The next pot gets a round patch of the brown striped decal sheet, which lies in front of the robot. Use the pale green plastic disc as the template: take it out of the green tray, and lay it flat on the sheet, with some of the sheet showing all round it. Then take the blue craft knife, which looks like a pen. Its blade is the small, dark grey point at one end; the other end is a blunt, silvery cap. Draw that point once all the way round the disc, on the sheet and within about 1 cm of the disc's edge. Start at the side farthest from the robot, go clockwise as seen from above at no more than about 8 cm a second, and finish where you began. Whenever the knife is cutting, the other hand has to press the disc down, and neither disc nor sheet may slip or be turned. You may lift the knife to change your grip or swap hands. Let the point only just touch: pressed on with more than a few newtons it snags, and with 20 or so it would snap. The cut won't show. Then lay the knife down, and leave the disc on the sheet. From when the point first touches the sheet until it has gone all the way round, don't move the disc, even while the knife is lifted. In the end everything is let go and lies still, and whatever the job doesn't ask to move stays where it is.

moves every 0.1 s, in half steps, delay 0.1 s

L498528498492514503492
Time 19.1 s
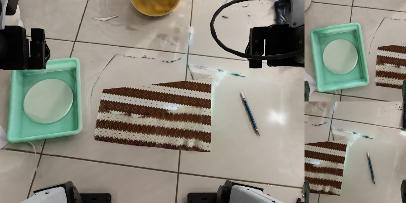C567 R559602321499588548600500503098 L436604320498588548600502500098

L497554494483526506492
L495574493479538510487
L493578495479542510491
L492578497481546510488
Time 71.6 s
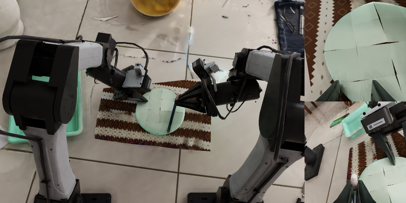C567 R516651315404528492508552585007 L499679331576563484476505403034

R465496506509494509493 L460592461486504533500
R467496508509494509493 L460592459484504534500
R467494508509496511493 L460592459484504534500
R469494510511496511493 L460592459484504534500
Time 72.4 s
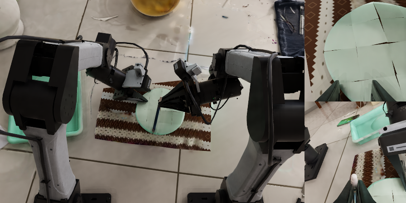C567 R505651314404524484495543590007 L499679331576563484476505403034

R474490513515498514493 L460592461486504533500
R476490515515498514493 L460592459484504534500
R478490516517500514493 L460592459484504534500
R478492518517500514493 L460592461484504534500
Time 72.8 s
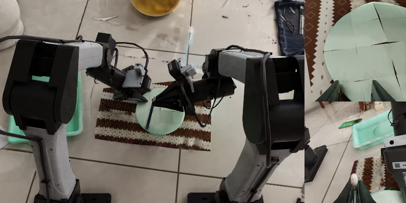C567 R501650314404520482491536593007 L499679331576563484476505403034

R480490516515500514493 L460592459484504534500
R482490514515500514493 L460592461484504534500
R486490517515500514493 L460592461484504534500
R486492515515500512493 L460592461486504535500
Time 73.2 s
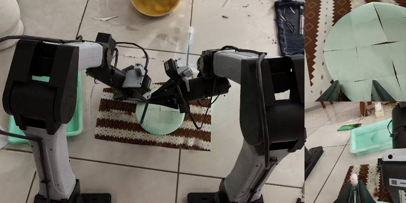C567 R498649316403517483487525596007 L499679331576563484476505403034

R488492519517500512493 L460592461486504533500
R488492519517500512493 L460592459484504534500
R498490516505504511493 L460592459484504534500
R508486515495508509493 L460592459484504534500
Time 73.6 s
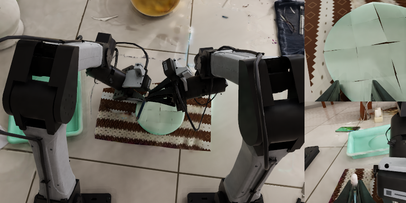C567 R496649317403515483486517597007 L499679331576563484476505403034

R512480516488510513493 L460592461484504534500
R514476516486512515493 L460592459484504534500
R514482522494512513493 L460592461484504534500
R511488523499510510493 L460592461484504534500
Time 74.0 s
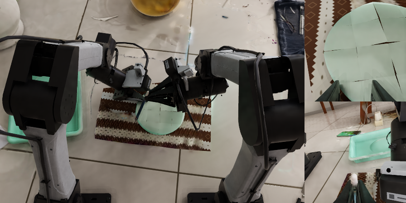C567 R497647317402511484487522597007 L499679331576563484476505403034

R508494517499508506493 L460592461486504533500
R508496515499506506493 L460592461486504533500
R509494511493506505493 L460592459484504534500
R509494513495506506493 L460592459484504534500
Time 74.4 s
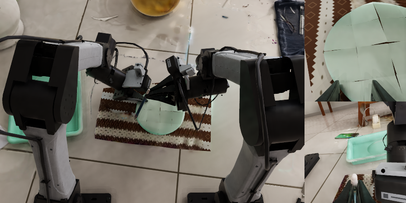C567 R497646318401510486488522597007 L499679331576563484476505403034

R506496515502504504493 L460592459484504534500
R503498512 L460592461484504534500
R501500510 L460592459484504534500
R501504506 L460592461484504534500
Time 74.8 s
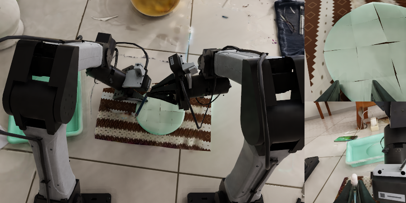C567 R498645319401508488490522597007 L499679331576563484476505403034

R502506502 L460592461484504534500
R500506500 L460592461486504535500
L460592461486504533500
L460592459484504534500
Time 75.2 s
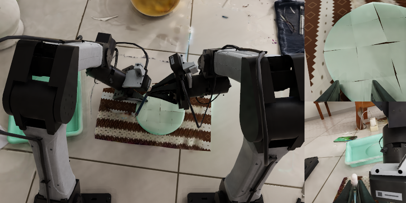C567 R498645319401507488490522597007 L499679331576563484476505403034

L460592459484504534500
R496504498502498498493 L460592461484504534500
R493508493503496494493 L460592461484504534500
R493508493501496494493 L460592461484504534500
R490510485497494492493 L460592461486504533500
R488512479497492492493 L460592461486504533500
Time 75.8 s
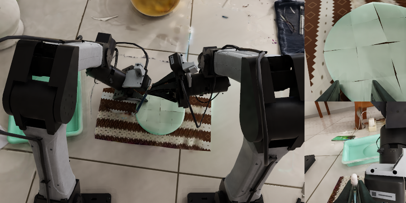C567 R498646321401508488490519598007 L499679331576563484476505403034

R488510479497492492493 L460592459484504534500
R487512476501490490493 L460592459484504534500
R485516476503488490493 L460592461484504534500
R486514478503490490493 L460592459484504534500
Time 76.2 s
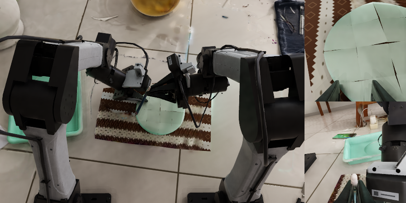C567 R497647320401510487489519597007 L499679331576563484476505403034

R488512483503492492493 L460592461484504534500
R491510487501494494493 L460592461484504534500
R492506485499494494493 L460592461486504535500
R492506485499494494493 L460592461486504533500
